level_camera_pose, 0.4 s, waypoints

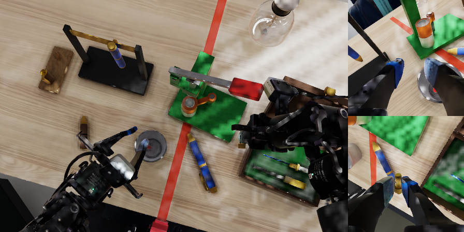R 139 729 121, -44 90 4, 90 44 -4, 8. L -66 719 123, 64 23 74, 65 36 -67, 26. Camera 818, 0 98 22, 100 0 0
R535682280456590504590544496008 L483680281564523574565536433026

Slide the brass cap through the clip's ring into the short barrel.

R529681281445583512579556476000 L500676276575523562548545425027
